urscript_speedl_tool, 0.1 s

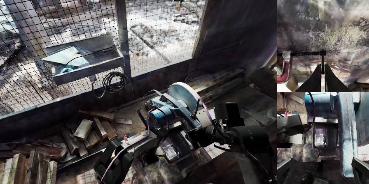R 230 562 310, -24 82 51, 91 0 42, 89. L 19 836 293, -17 98 -10, 40 -3 -92, 5. Camera 908, -2 71 70, 100 3 0

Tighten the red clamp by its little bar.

speedl(in_tool([0.000, 0.000, 0.000, 0.00, 0.00, 0.00]), a=5) # right
rq_move(0) # right
speedl(in_tool([0.016, 0.002, 0.012, 0.00, 0.00, 0.00]), a=5) # left
rq_move(249) # left
